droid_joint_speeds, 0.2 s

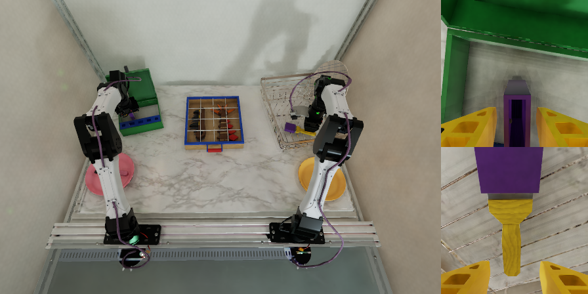R joints -11 134 123 -78 4 -86, 445 -424 86, 0 -7 -100, 95 -30 2, 38. L joints 10 138 121 -51 -7 -15, 544 411 61, 34 16 -93, 43 -90 0, 30. Camera -116 -2 854, 51 -2 -86, -1 -100 2

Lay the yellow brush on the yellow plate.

[-0.05, 0.02, -0.02, -0.02, 0.02, 0.01, 0.59, 0.00, 0.00, 0.00, 0.00, 0.00, 0.00, 0.67]
